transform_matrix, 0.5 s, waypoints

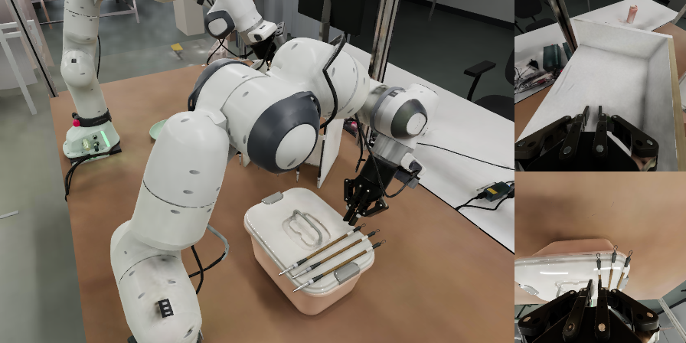R 497 -469 212, -52 -10 -85, 11 -99 5, 15. L 630 93 333, 42 -30 -86, -56 -83 1, 23. Camera -12 -938 878, 36 70 -62, 89 -46 -1
right matrix: 0.850 0.107 -0.515 0.497 0.067 -0.993 -0.096 -0.469 -0.522 0.047 -0.852 0.212; gripper: 0.015
left matrix: 0.710 -0.562 0.424 0.630 -0.478 -0.827 -0.296 0.093 0.517 0.007 -0.856 0.333; gripper: 0.023

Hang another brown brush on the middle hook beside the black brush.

right matrix: 0.812 0.117 -0.571 0.499 0.098 -0.993 -0.064 -0.482 -0.575 -0.004 -0.818 0.205; gripper: 0.016
left matrix: 0.716 -0.564 0.411 0.632 -0.488 -0.825 -0.284 0.096 0.499 0.003 -0.867 0.303
